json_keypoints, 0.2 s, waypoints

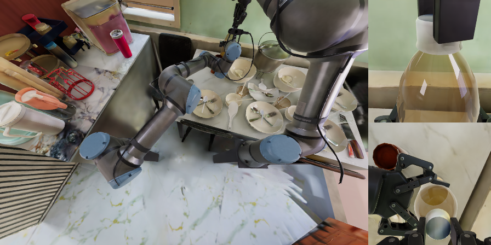R 779 -308 259, 1 0 -100, 99 10 1, 32. L 789 -309 155, 92 -19 -35, -21 -98 0, 76. Camera -70 3 648, 38 2 -92, 2 -100 -1
{"right": {"points": [778.6, -308.0, 378.6, 753.5, -310.5, 258.5, 805.0, -305.2, 258.7]}, "left": {"points": [678.8, -285.9, 197.7, 778.8, -356.1, 155.4, 798.7, -262.1, 155.5]}}

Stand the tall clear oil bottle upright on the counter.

{"right": {"points": [777.9, -307.9, 378.7, 759.3, -305.9, 258.6, 797.4, -310.0, 258.8]}, "left": {"points": [678.9, -285.7, 197.6, 780.0, -350.7, 155.3, 797.6, -267.3, 155.4]}}
